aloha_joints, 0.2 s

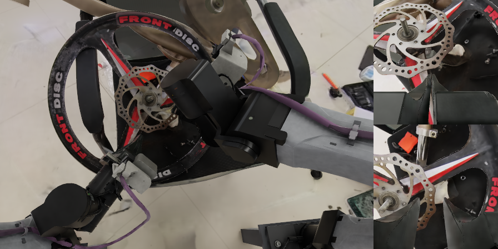R joints 52 89 61 -18 37 63, 311 -41 627, 81 6 -58, -23 -88 -41, 31. L joints -58 92 6 82 -22 30, 242 72 584, 81 -59 -6, -53 -68 -51, 1. Camera 57 3 1044, 42 -8 -90, -9 -99 5
[-1.014, 1.599, 0.112, 1.430, -0.386, 0.517, 0.02, 0.902, 1.552, 1.060, -0.322, 0.640, 1.092, 0.36]

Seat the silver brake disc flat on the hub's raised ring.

[-1.005, 1.602, 0.116, 1.430, -0.387, 0.517, 0.02, 0.881, 1.546, 1.113, -0.482, 0.557, 1.255, 0.36]
